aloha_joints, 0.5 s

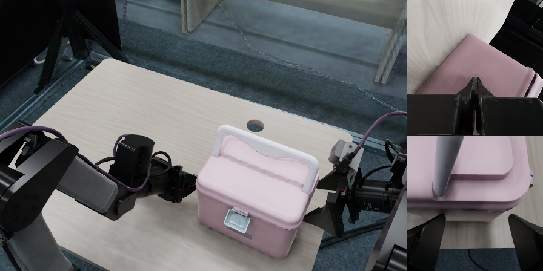R joints -4 120 90 -68 -67 -100, 386 -118 98, 2 92 -39, 100 -1 1, 84. L joints -3 90 22 37 19 -97, 357 124 63, 79 -36 -50, 56 9 82, 0. Camera -120 -113 771, 62 30 -73, 44 -90 0
[-0.054, 1.576, 0.387, 0.638, 0.325, -1.701, 0.00, -0.076, 2.102, 1.566, -1.180, -1.162, -1.741, 0.97]

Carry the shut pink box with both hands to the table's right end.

[-0.058, 1.630, 0.358, 0.826, 0.282, -1.718, 0.00, -0.061, 2.123, 1.500, -1.143, -1.204, -1.742, 0.97]
